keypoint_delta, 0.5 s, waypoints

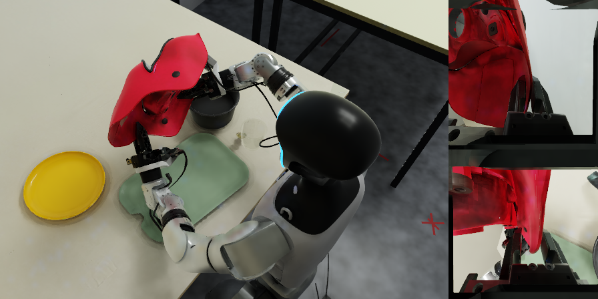R -100 713 666, -93 26 -25, 8 83 56, 26. L -201 723 580, -28 -57 77, -67 69 27, 7. Camera 893, 0 81 58, 100 0 0

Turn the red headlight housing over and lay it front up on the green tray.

R499500500502521511498479483 L500500500505495498495505502
